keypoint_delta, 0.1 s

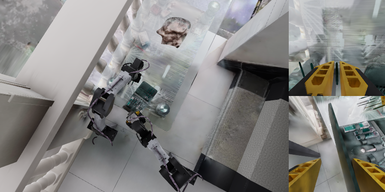R -85 1029 -9, -46 68 57, 77 -1 64, 67. L -71 1030 278, 6 99 15, 90 1 -45, 9. Camera 1043, 0 99 13, 100 0 0

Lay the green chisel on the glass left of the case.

R509519489508508495501510489 L499489501496501497505501494
